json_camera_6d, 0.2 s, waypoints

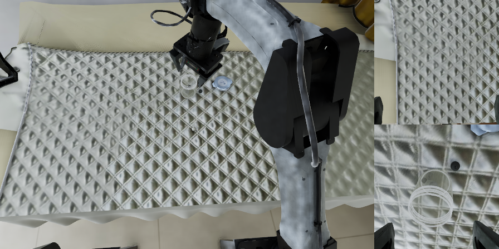R 11 -130 586, -17 44 88, 76 63 -16, 68. L -304 -69 317, -4 -1 100, 100 -4 4, 98. Camera 556, 3 -44 -90
{"right": {"position": [0.011, -0.130, 0.586], "rotation": [0.624, -0.646, 0.441, 0.762, 0.627, -0.160], "gripper": 0.068}, "left": {"position": [-0.304, -0.069, 0.317], "rotation": [-0.038, -0.999, -0.010, 0.999, -0.039, 0.038], "gripper": 0.098}}

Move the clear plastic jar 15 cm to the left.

{"right": {"position": [0.007, -0.135, 0.587], "rotation": [0.429, -0.807, 0.406, 0.890, 0.455, -0.037], "gripper": 0.068}, "left": {"position": [-0.304, -0.070, 0.317], "rotation": [-0.038, -0.999, -0.010, 0.999, -0.039, 0.037], "gripper": 0.098}}
